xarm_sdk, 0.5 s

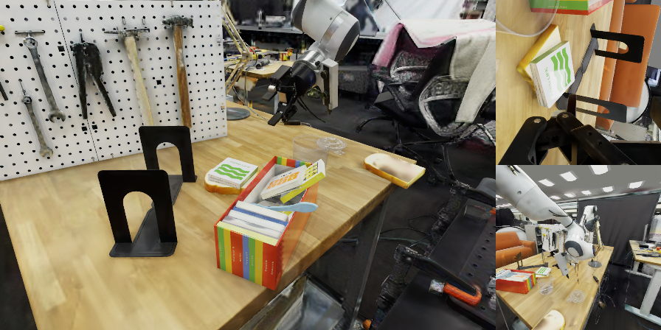R 613 19 160, -9 91 -39, -9 39 92, 74. Camera 132 528 392, 65 -59 -48, -68 -74 -1
arm.set_servo_cartesian([613.0, 18.9, 160.0, 113.2, 2.9, -172.9])
arm.set_gripper_position(719)

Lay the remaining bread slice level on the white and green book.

arm.set_servo_cartesian([497.8, -100.9, 194.3, 105.1, 3.2, -184.0])
arm.set_gripper_position(626)
